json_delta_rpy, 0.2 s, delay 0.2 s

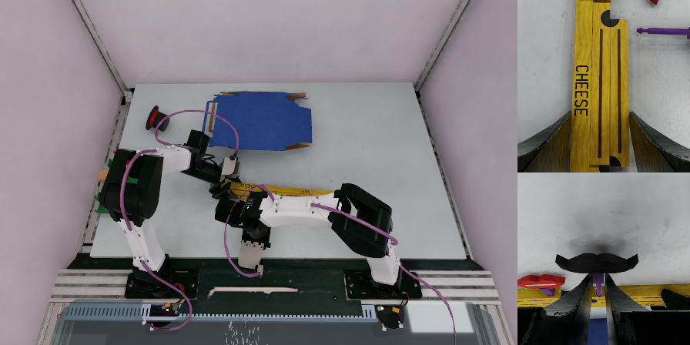R 175 33 29, 12 0 -99, 15 99 1, 10. L 295 107 26, -11 -84 -53, -99 13 0, 54. Camera -163 11 941, 49 3 -87, 0 -100 -3

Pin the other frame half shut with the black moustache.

{"right": {"position": {"x": 0.0, "y": -0.6, "z": -0.8}, "rotation": {"roll": -0.3, "pitch": 0.1, "yaw": -0.1}, "grip": 0.00}, "left": {"grip": 0.17}}
